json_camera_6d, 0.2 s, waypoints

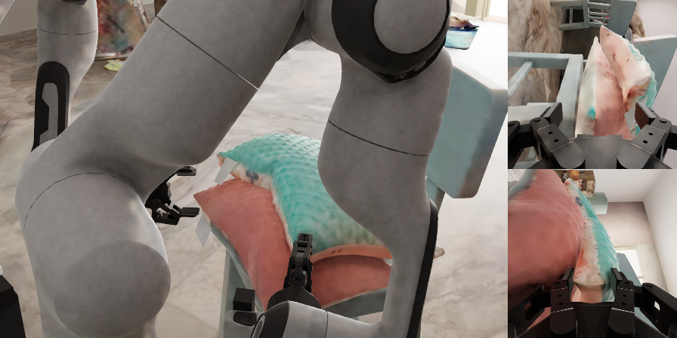R 75 131 1032, 17 -55 82, 1 -83 -56, 43. L -122 48 1406, 99 2 -12, -3 -89 -45, 85. Camera 683, 0 -89 -45
{"right": {"position": [0.075, 0.131, 1.032], "rotation": [-0.986, -0.102, 0.136, 0.008, -0.826, -0.563], "gripper": 0.043}, "left": {"position": [-0.122, 0.048, 1.406], "rotation": [0.118, -0.446, 0.887, -0.033, -0.895, -0.445], "gripper": 0.085}}

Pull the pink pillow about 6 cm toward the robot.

{"right": {"position": [0.074, 0.133, 1.032], "rotation": [-0.986, -0.097, 0.137, 0.006, -0.834, -0.552], "gripper": 0.063}, "left": {"position": [-0.146, 0.037, 1.418], "rotation": [0.121, -0.446, 0.887, -0.032, -0.895, -0.446], "gripper": 0.085}}
